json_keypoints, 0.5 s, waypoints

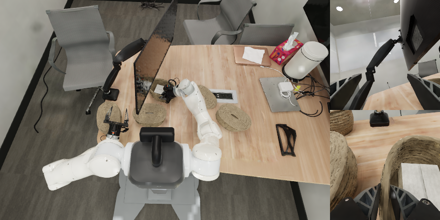R 523 5 79, 14 69 -71, 98 -22 -1, 13. L 348 257 206, 92 -18 36, -8 -96 -26, 79. Camera -160 -29 1204, 46 0 -89, 3 -100 1
{"right": {"points": [505.4, -77.7, 164.2, 506.7, 8.8, 79.4, 538.6, 1.7, 78.9]}, "left": {"points": [238.3, 278.5, 162.2, 344.1, 209.6, 192.6, 352.1, 305.1, 218.9]}}

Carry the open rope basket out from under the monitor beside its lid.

{"right": {"points": [467.8, -110.4, 169.6, 503.3, -31.8, 85.5, 520.3, -42.4, 85.2]}}
